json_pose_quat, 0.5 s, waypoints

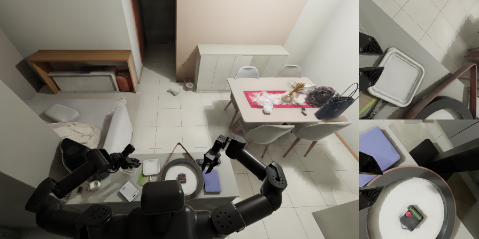R 331 -261 141, -33 27 -91, 64 77 0, 19. L 425 201 86, 31 -45 -84, -80 -60 2, 19. Camera -75 -50 1149, 65 -4 -76, -4 -100 2
{"right": {"position": [0.331, -0.261, 0.141], "rotation": [0.204, -0.330, -0.919, -0.075], "gripper": 0.019}, "left": {"position": [0.425, 0.201, 0.086], "rotation": [0.136, 0.858, -0.428, 0.249], "gripper": 0.019}}

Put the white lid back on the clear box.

{"left": {"position": [0.423, 0.136, 0.079], "rotation": [0.071, 0.951, -0.193, 0.230], "gripper": 0.018}}
